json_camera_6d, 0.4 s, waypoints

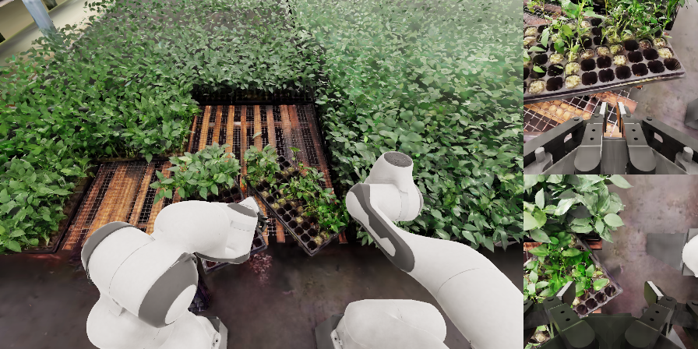R 355 159 904, 0 61 79, 1 79 -61, 85. L 13 197 1055, 58 21 79, 46 72 -53, 13. Camera 1107, 1 -62 -79
{"right": {"position": [0.355, 0.159, 0.904], "rotation": [1.000, -0.007, 0.005, 0.009, 0.790, -0.613], "gripper": 0.085}, "left": {"position": [0.013, 0.197, 1.055], "rotation": [0.678, -0.664, -0.316, 0.455, 0.717, -0.528], "gripper": 0.013}}

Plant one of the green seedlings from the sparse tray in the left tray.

{"right": {"position": [0.355, 0.159, 0.904], "rotation": [1.000, -0.007, 0.005, 0.009, 0.790, -0.613], "gripper": 0.085}, "left": {"position": [0.151, 0.207, 1.138], "rotation": [0.354, -0.815, -0.459, 0.613, 0.573, -0.544], "gripper": 0.014}}
